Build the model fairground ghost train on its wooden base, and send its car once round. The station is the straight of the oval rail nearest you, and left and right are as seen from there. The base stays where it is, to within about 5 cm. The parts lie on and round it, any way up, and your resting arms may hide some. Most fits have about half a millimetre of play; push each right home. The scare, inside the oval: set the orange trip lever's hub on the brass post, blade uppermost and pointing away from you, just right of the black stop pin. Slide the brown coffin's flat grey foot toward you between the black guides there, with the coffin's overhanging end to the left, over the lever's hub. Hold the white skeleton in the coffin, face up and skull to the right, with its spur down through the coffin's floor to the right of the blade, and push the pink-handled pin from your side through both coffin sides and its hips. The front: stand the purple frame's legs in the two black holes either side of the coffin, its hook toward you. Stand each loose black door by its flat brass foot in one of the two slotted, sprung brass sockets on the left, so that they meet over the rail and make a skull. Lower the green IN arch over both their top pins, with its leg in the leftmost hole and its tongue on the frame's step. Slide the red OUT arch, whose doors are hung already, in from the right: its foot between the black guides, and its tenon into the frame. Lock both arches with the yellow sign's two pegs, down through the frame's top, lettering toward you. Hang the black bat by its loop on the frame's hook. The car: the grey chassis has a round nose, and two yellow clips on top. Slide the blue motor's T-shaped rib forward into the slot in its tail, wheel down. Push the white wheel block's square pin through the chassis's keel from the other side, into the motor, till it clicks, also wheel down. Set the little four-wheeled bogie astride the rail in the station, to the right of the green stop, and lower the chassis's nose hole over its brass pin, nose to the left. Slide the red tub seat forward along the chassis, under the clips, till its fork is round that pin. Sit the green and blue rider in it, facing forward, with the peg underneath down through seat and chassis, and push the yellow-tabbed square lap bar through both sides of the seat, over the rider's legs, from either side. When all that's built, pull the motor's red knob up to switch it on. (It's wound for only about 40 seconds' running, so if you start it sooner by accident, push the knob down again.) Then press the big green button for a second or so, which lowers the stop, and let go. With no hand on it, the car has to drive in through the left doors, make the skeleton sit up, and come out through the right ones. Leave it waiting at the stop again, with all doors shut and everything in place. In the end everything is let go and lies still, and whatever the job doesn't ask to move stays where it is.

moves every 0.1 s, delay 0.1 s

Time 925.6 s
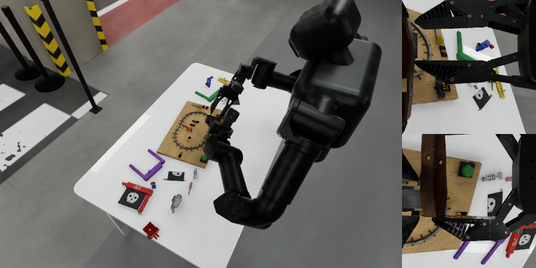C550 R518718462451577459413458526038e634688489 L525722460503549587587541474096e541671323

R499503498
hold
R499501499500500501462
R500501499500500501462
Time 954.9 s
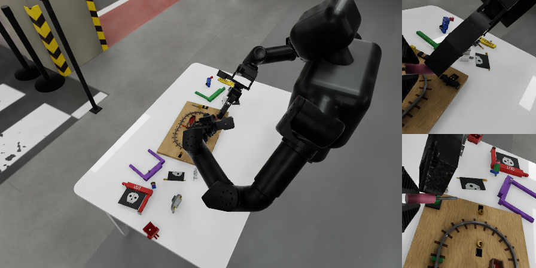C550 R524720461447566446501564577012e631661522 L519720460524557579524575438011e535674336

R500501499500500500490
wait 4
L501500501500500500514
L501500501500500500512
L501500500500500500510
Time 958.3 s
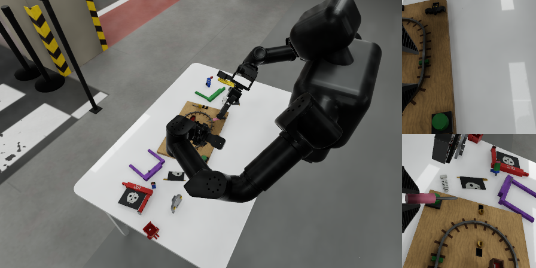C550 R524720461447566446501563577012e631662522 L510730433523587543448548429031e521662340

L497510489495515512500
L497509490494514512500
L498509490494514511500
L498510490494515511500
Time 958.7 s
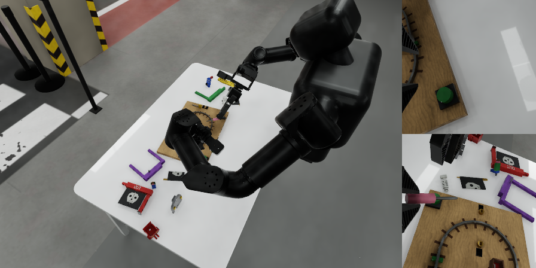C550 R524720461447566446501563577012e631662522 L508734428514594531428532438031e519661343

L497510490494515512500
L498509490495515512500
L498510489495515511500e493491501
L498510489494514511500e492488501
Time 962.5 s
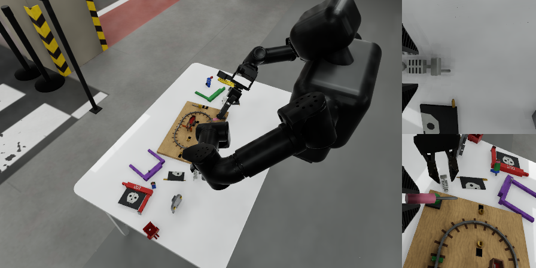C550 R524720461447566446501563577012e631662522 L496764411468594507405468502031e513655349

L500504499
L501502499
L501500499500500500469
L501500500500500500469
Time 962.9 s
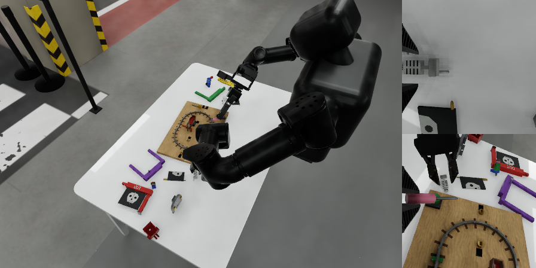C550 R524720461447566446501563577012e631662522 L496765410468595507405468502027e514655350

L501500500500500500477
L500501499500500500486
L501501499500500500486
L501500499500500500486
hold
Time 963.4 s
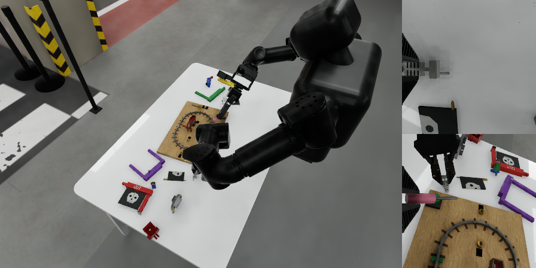C550 R524720461447566446501563577012e631662522 L496765411468594507405468502015e514655350

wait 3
R497507503501503500490 L500494500
R494514506502505501490 L500488500
R490524508504509502490 L496477507
R488531509505512503490 L495470512502501500490
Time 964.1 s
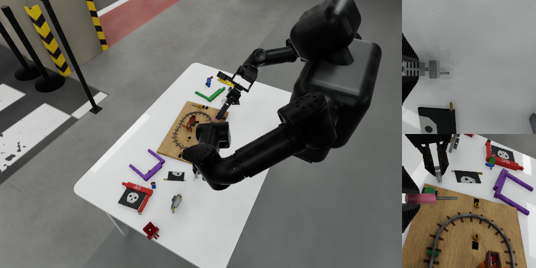C550 R520725464441566453505560579012e633664521 L497761410469595506405469502015e513654349

R495522502503507502490 L495479511
R497518501503506502490 L495483517504502499490
R491519507505510503490 L496482527505504497490
R493525505504511502490 L492478533506504497490
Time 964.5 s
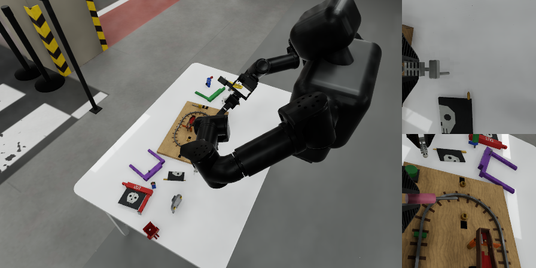C550 R517732466434566464512556582012e635668517 L496754415472595511404471504015e511651349

R493525503504510503490 L494479535507505497490
R492526506505511503490 L494480536508505496490
R493527505504511502490 L494481535508506496490
R493527505504510502490 L493483535509506496490
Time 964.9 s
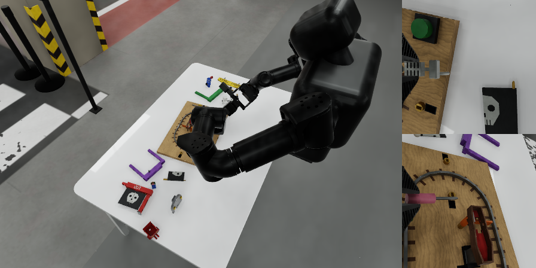C550 R512742469426564481523551583012e637675509 L494746430480595524403478508015e509646352

R492527507504510502490 L494485535509506495490
R492526507504509502490 L494486535508506495490
R492519506502506501490 L493487536509506495490
R490512506501503500490e493508487 L494488537509506494490
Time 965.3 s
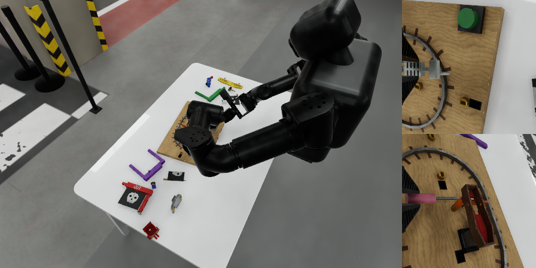C550 R509752472422563493531548582012e636681502 L493741445492592538402485515015e507643354

R488506507e492506490 L494490534509506495490
R493503504 L494492536509506495490
R498502502 L494495535509506494490
L493495535509506495490
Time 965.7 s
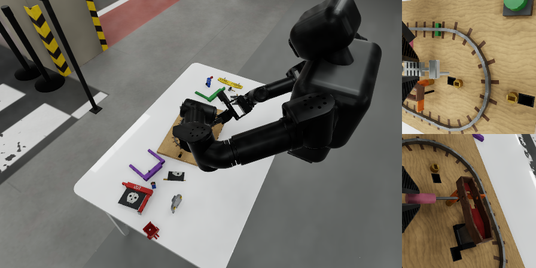C550 R506753474422562495532547582012e634682500 L492738458502588548403491521015e507642358

L493498534508506495490
L494500536508506495490
L494500536508505495490
L495500521505502497490
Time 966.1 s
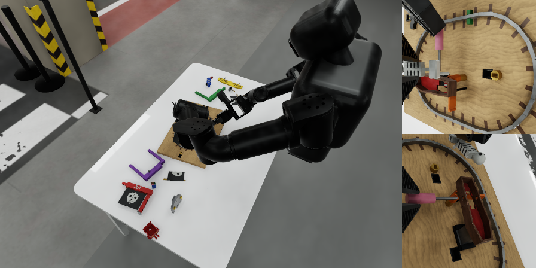C550 R505753474422562495532547582012e634682500 L491737472515580558405496530015e508645366

L495501518503501498490
L496501520504502498490
L497500522504503498490
L496501516503502499490
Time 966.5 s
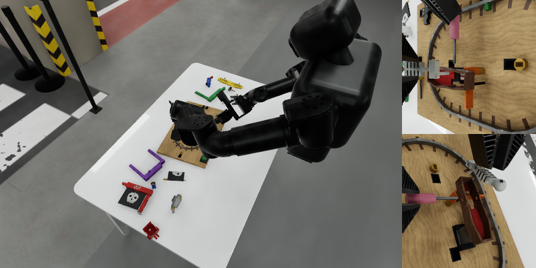C550 R505753474422562495532547582012e634682500 L490738481521576562406499533015e510649374

L496500514503501499490
L497503509
L497505506
L499506505
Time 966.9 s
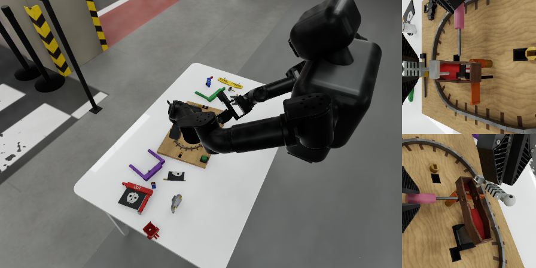C550 R505753474422562495532547582012e633682500 L489740484522574564406499534015e512651379

L500505505
L500505504501501500490
L499504504
L498503502
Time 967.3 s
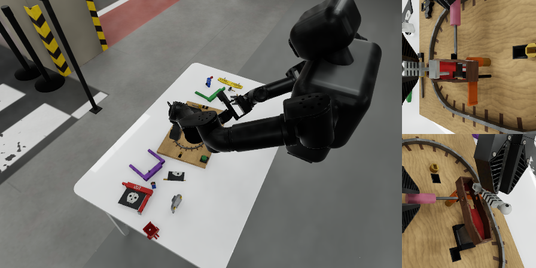C550 R505753474422562495532547582012e633682500 L489742485523573564406499535015e513652381

L499500502
L500498502
L500498502
L500498502
L499498502
L499499501
L500499501
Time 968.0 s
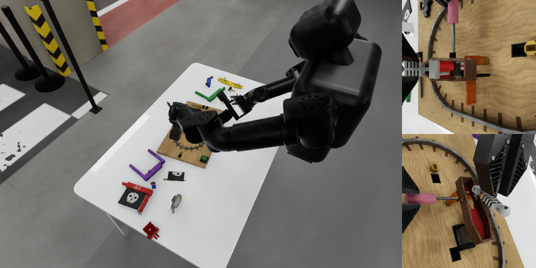C550 R505753474422562495532547582012e633682500 L489742486523573564406499535015e513653382

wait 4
L499502499501499500490
L499503499502499501490
L500505498
L502506499
L501506499
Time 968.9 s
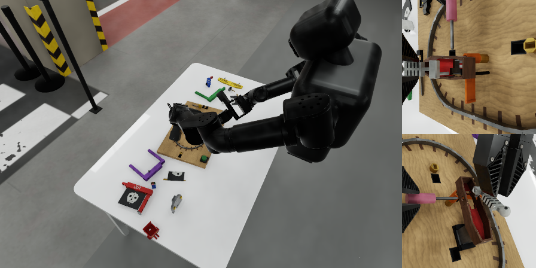C550 R505753474422562495532547582012e633682500 L488743486521572566406497534015e514654381

L502506500
L501506500
L502507500
L502505499
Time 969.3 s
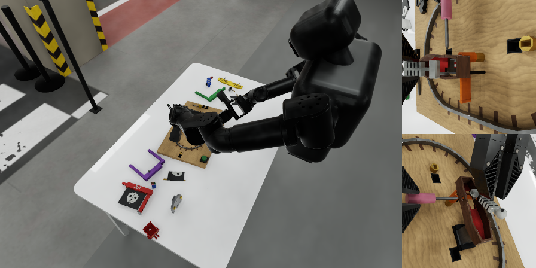C550 R505753474422562495532547582012e633682500 L488745486521572566406497534015e514654382

L502503499
L502501499
L502501499
L501501499
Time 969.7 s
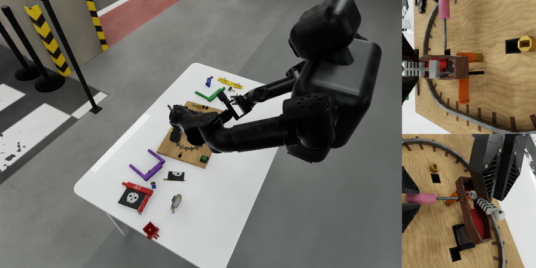C550 R505753474422562495532547582012e633682500 L488745486521572566406497534015e515655382

L500502498
L500502499
hold
hold
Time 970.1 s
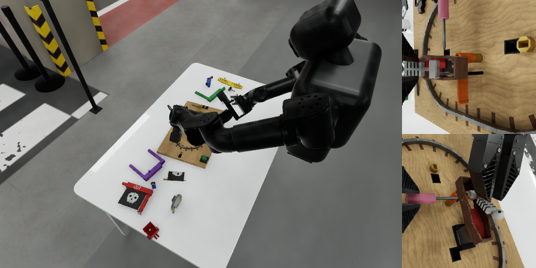C550 R505753474422562495532547582012e633682500 L488745486521572566406497534015e515655383

hold
L501503500
L501505500
L501507499
L501507499500499499490
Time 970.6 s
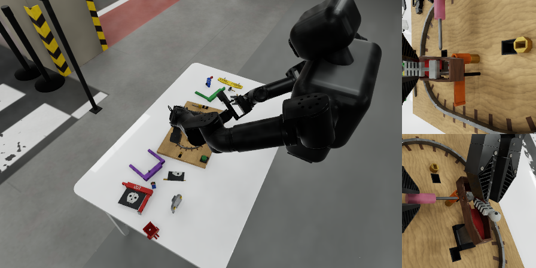C550 R505753474422562495532547582012e633682500 L488747486521572566406497534015e515656383

L500504500
hold
L500498502
L500498501
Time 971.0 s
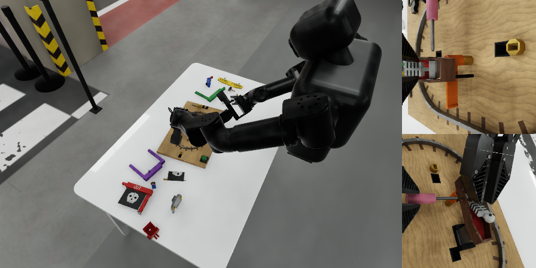C550 R505753474422562495532547582012e633682500 L489749485522573565406498533015e516656384

L500498501
hold
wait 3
R502500501497499502490
R503500502493497504490
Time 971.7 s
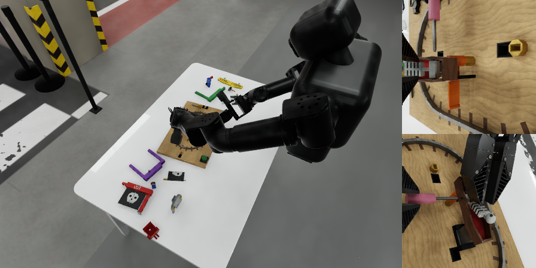C550 R505752473421561492530549582012e634682500 L489748485522572566406498533015e516656384

R504502505495498502490
R502502505
hold
hold
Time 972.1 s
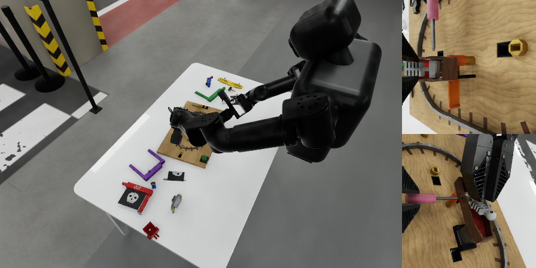C550 R506753474420559489528553580012e635682501 L489748485522572566406498533015e516656384

R499500500
R498500501501500500490
R496500501
R496500500
R496501501
R496501501
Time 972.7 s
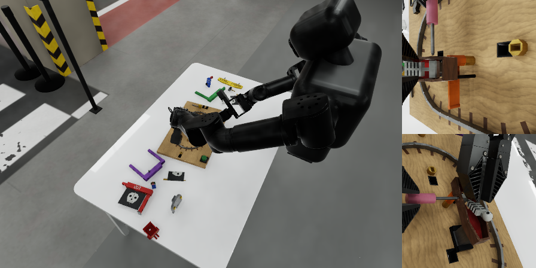C550 R504753475420559489528552580012e634682501 L489748485522572566406498533015e516656384

R498500500
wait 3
R498500500
R496500500501501500490
R494500501
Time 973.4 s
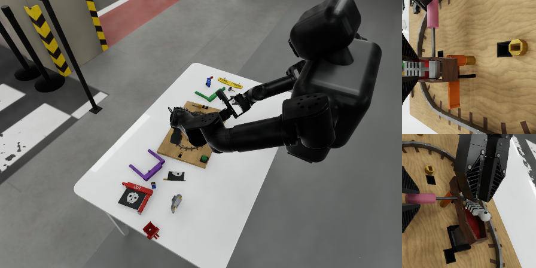C550 R503753475420560490528552580012e633682501 L489748485522572566406498533015e516656384

R494500501501501500490
R496500502
hold
hold
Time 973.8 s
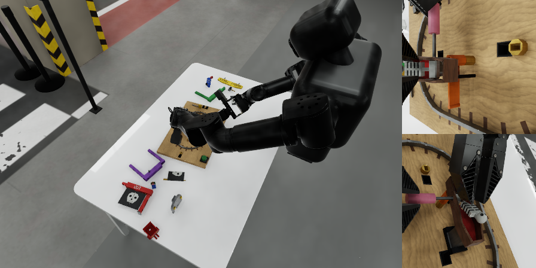C550 R502753475420560491529551581012e631682500 L489748485522572566406498533015e516656384

hold
R497500501
R494500502
R493500503501501499490
R493500503
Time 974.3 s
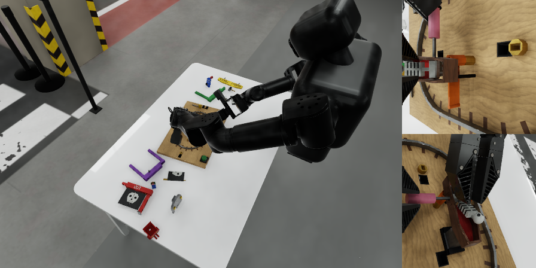C550 R500753476420560492530551581012e630682500 L489748485522572566406498533015e516656384

R495500502
R495500502
R494500503
R496500502
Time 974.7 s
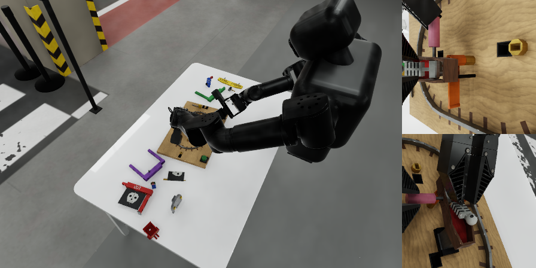C550 R498753477421560492530550581012e628682499 L489748485522572566406498533015e516656384

hold
hold
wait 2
R498500501
R496500502
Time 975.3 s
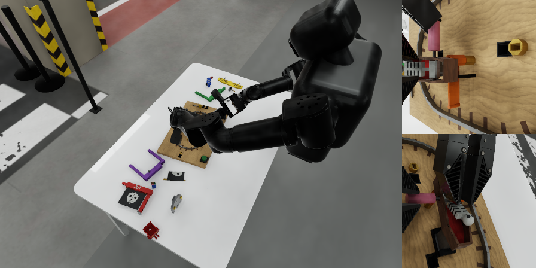C550 R497753477421560492530550581012e627682499 L489748485521572566406498533015e516656384

R495500502
R494500503
R495499503
R496499504
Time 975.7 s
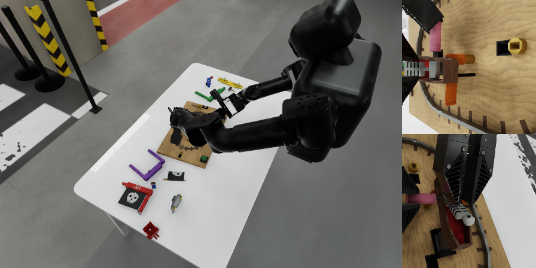C550 R497753477421561491530551581012e626682499 L488748485521572566406498533015e516656384

R496498504
R497498504
R497498504
R497498504
R497498504
R497498504
R497498504
R497498504
R497498504
R497498504
R497498504
R498499502501501500490
R500499501501501499490
R502499500
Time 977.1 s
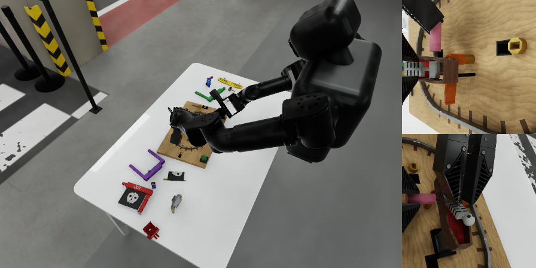C550 R497753477422561492531550581012e626682499 L488748485521572566406498533015e516656384

R503499499501500498490
R502499499
hold
hold
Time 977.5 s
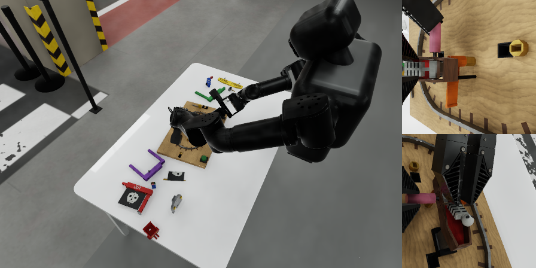C550 R497753477423563493532549581012e625682499 L489748485522572566406498533015e516656384

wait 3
R498500500499500500490
R496500501497501500490
R494500502
R494500502
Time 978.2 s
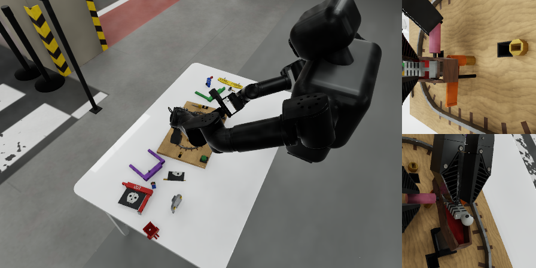C550 R496753477423563491532551580012e625682499 L488748485521572566406498533015e516656384

R496500502
R497500502
R497499502
R497499502
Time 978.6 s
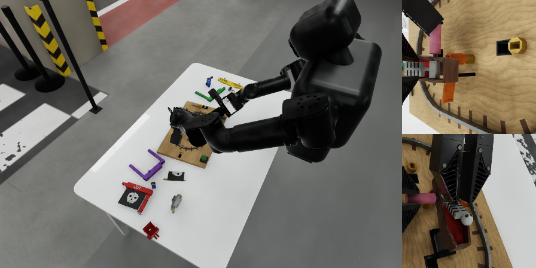C550 R496753477423563491532551580012e624682499 L488748485521572566406498533015e516656384

R497499502
R497499502
R497499502
R497499502
R497499502
R497499502
R497499502
R497499502
R497499502
R500500501501501500490
R503500499501500499490
R502499499
R500499499500500498490
hold
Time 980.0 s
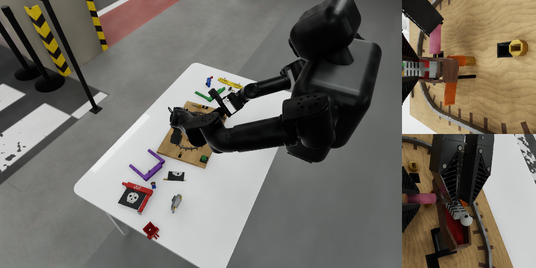C550 R496753477424565492533549580012e624682499 L489748485522572566406498533015e516656384

hold
hold
hold
R499500500499499501490
R498500501
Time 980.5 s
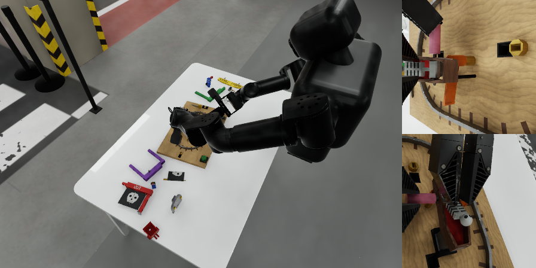C550 R496753477424565492533549580012e624682499 L488748485522572566406498533015e516656384

R497500501
R496500502
R498500501
hold
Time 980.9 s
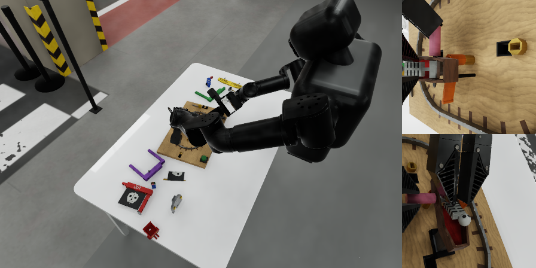C550 R495753477424564491533550580012e623682500 L488748485521572566406498533015e516656384

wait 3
R498500501
R497500501500500499490
R498500501
R498500501
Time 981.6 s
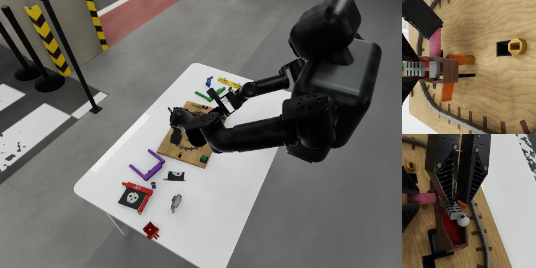C550 R495753477425565490533550580012e623681500 L488748485521572566406498533015e516656384

hold
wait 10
R499499501500500500514
R499499501500500500511
R499499501500500500508
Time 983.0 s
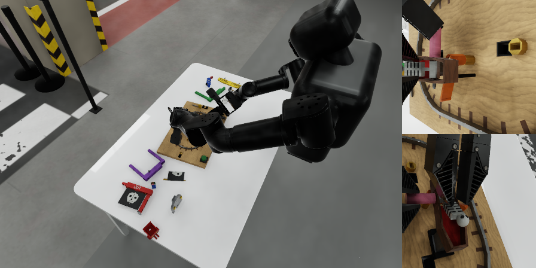C550 R495753477425565490533550580019e622681500 L489748485522572566406498533015e516656384

L498501500
L498501500
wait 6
R506496501
R512491501
